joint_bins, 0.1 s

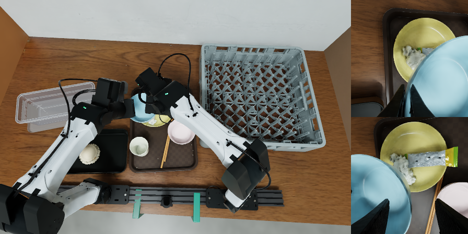R joints 46 107 97 -58 4 45, 319 47 186, 31 20 -93, 2 -98 -21, 52. L joints -15 78 57 -40 3 -20, 320 162 164, 47 -18 -86, 4 -97 22, 6. Camera 35 -22 841, 35 0 -94, 4 -100 1

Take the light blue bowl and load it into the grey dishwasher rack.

128 129 125 132 128 128 140 128 128 128 128 128 128 0
